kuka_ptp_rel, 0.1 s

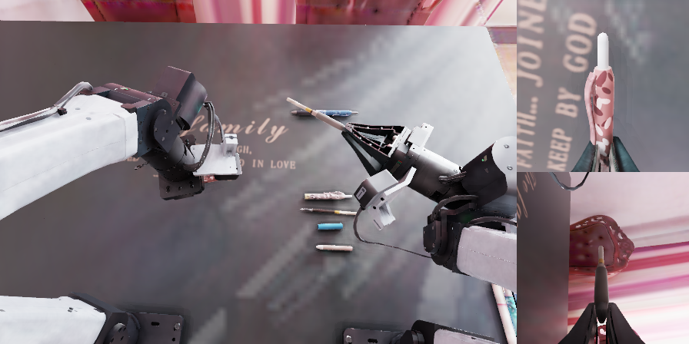R joints -9 85 16 68 -67 -82, 304 -124 175, 54 84 -1, 13 -7 99, 9. L joints -18 91 54 -48 0 58, 265 146 46, 9 -3 -100, -97 -24 -8, 9. Camera 59 -11 557, 41 6 -91, 7 -100 -3

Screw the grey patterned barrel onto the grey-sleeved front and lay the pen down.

R: GRIP(0.0)
L: PTP_REL {A1 -0.05, A2 -1.37, A3 -0.65, A4 1.30, A5 0.24, A6 -3.67}
L: GRIP(0.0)
